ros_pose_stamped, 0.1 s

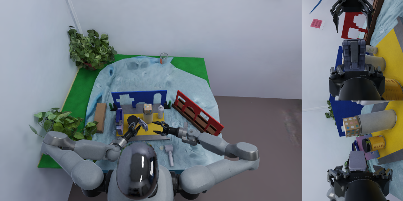R 417 -48 221, 28 95 -16, -24 -9 -97, 96. L 460 46 198, 83 -54 -16, -24 -9 -97, 67. Camera -132 -40 1397, 55 1 -84, 2 -100 1
right_pose: {position: {x: 0.4168, y: -0.0476, z: 0.2211}, orientation: {x: -0.737, y: 0.185, z: -0.027, w: 0.649}}
right_gripper: {position: 0.0960}
left_pose: {position: {x: 0.4596, y: 0.0461, z: 0.1985}, orientation: {x: -0.429, y: 0.629, z: -0.598, w: 0.248}}
left_gripper: {position: 0.0674}

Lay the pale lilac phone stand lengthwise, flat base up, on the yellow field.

right_pose: {position: {x: 0.4193, y: -0.0374, z: 0.2185}, orientation: {x: -0.736, y: 0.186, z: -0.026, w: 0.650}}
right_gripper: {position: 0.0967}
left_pose: {position: {x: 0.4587, y: 0.0448, z: 0.1976}, orientation: {x: -0.429, y: 0.629, z: -0.599, w: 0.248}}
left_gripper: {position: 0.0267}
